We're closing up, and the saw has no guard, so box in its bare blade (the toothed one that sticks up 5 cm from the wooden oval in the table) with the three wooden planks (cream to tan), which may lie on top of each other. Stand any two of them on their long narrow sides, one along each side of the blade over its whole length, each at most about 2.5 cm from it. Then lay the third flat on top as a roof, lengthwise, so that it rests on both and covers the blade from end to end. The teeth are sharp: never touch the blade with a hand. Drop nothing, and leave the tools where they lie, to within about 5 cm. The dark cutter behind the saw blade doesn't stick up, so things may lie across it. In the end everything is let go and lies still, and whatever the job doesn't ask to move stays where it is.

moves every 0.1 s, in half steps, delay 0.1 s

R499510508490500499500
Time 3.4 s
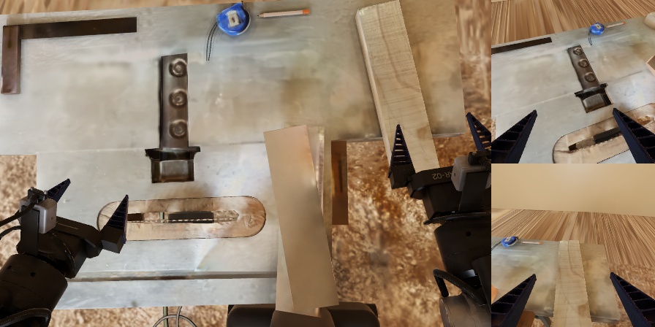C581 R549679284485528595599500515103e571669154 L415681258521560577597500474103e397652142

R501518516482500496500
R501530536467498493500
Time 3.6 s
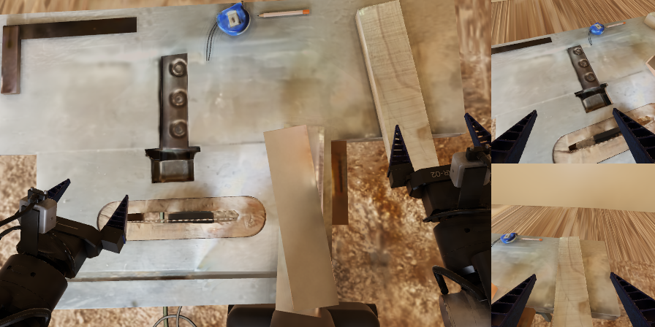C581 R549681284485533593599500515103e572670158 L415681258521560577597500474103e397652142

R502548548449498491500e534496652
R496546562443498491500e521480685
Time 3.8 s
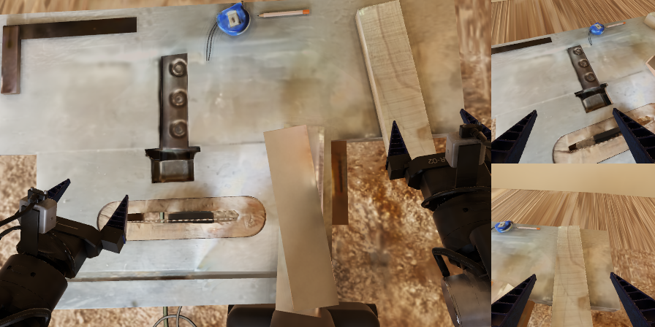C581 R549686288486548587599500516103e574670169 L415681258521560577597500474103e397652142

R490550563441498489500
R480550560443498489500
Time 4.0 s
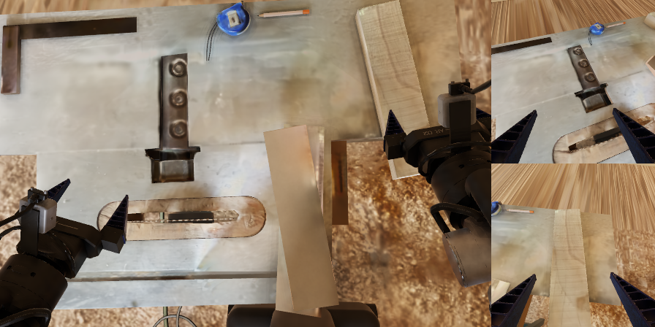C581 R548692293487566574599500517103e575667188 L415681258521560577597500474103e397652142

R475548558443498491500
R478536540456498494500
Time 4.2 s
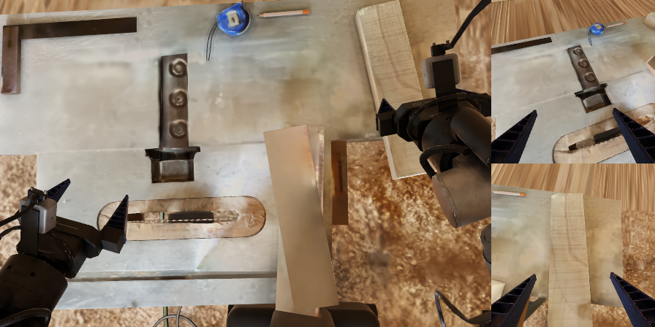C581 R546699301490584553598501517103e571660208 L415681258521560577597500474103e397652142

R488522527472500495500
R495516510486500497500
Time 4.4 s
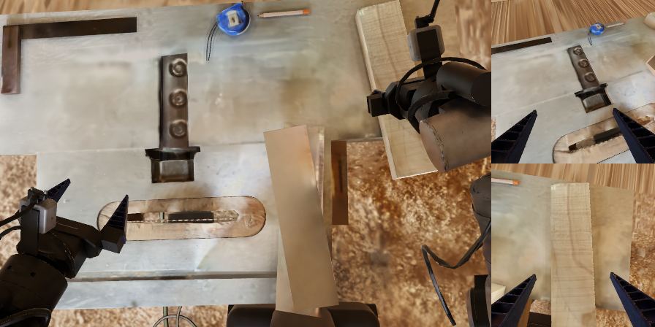C581 R545700303491588546598501518103e568656215 L415681258521560577597500474103e397652142

R496504504
hold
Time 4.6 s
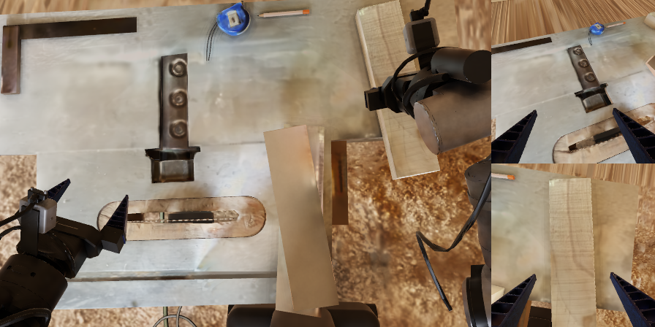C581 R544701304492590543598501517103e567654218 L415681258521560577597500474103e397652142

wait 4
R500510500
R500520500
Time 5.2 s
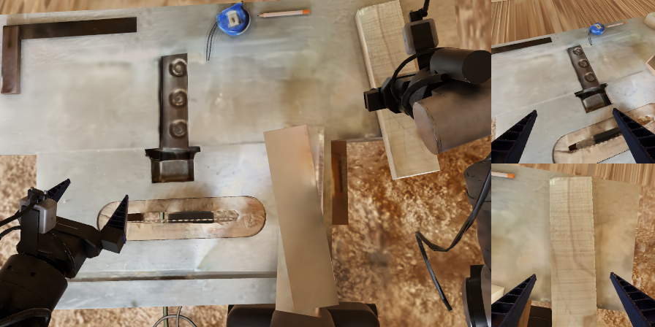C581 R544702304492590543598501518103e567654218 L415681258521560577597500474103e397652142

R500546498
R500566496
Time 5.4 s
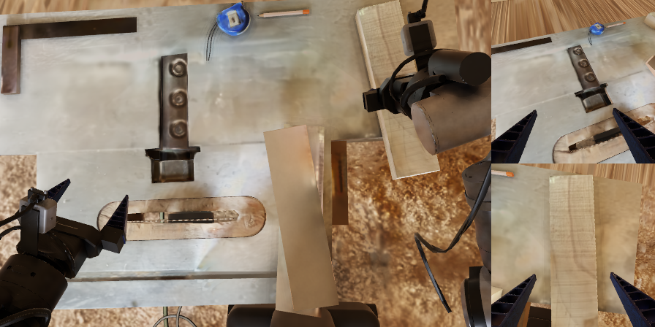C581 R544704304492590543598501518103e566655218 L415681258521560577597500474103e397652142

R501566492
R503556494
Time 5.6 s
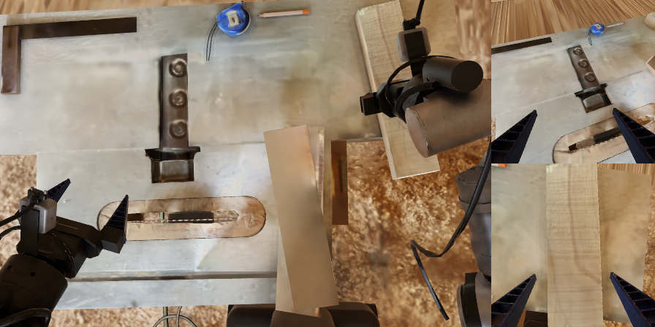C581 R544713304492590543598501518103e566657216 L415681258521560577597500474103e397652142

R502534498
R502520498
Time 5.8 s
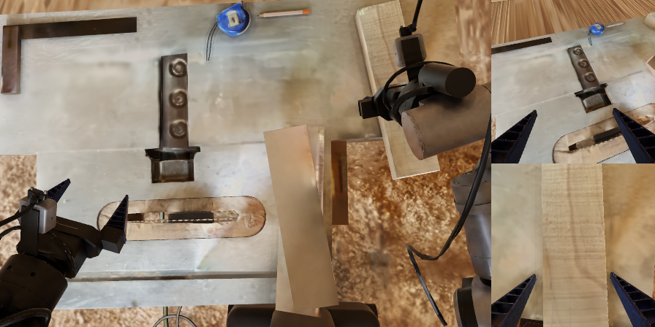C581 R544716304492590543598501518103e565657215 L415681258521560577597500474103e397652142

R500506500500500500460e510496501
R500504500500500500460e512496501
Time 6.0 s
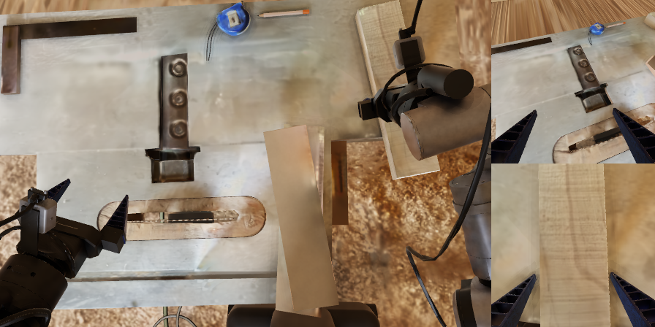C581 R544717303492590543598501518097e565657215 L415681258521560577597500474103e397652142

R504500502502500498470
R500498502502500500483
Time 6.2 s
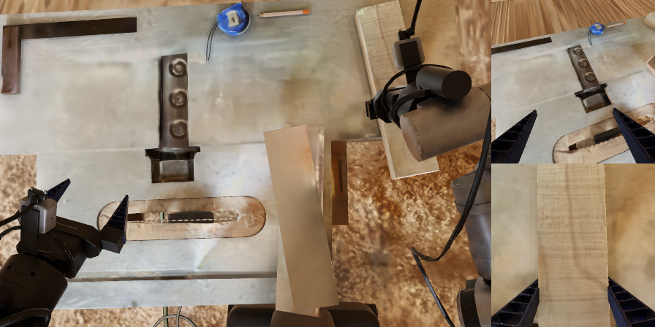C581 R544718303492590543598500518077e566657215 L415681258521560577597500474103e397652142

R500498502500500500483
R502498502500500500483
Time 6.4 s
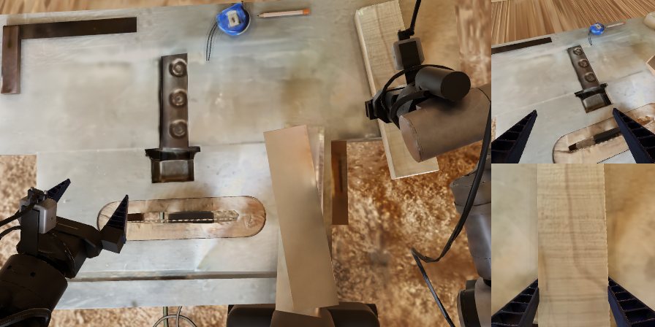C581 R544718303492590543598500518077e566657215 L415681258521560577597500474103e397652142

R502484500
R502470500
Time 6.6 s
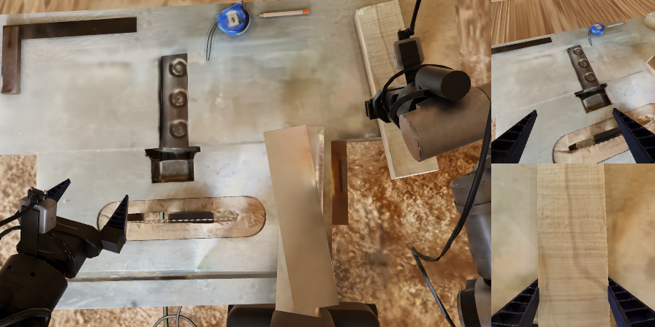C581 R544717303492590542598500518077e566657215 L415681258521560577597500474103e397652142

R488442497504492496490
R476420494507484495490
